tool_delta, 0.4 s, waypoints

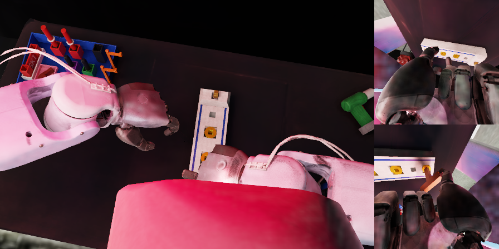R 48 673 93, -6 100 -6, 67 0 -74, 73, tips -61 -47 201, -61 -137 202, -28 -75 101, -8 -76 93, 11 -84 84. L -62 644 201, 11 99 -13, 76 0 65, 31, tips -49 74 196, -47 114 194, -28 79 96, -7 80 91, 13 87 82. Camera 790, 0 94 34, 100 0 0

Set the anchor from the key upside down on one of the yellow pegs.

R500498500498500480457 L500499501500500500503t500500500i500499500r500500500
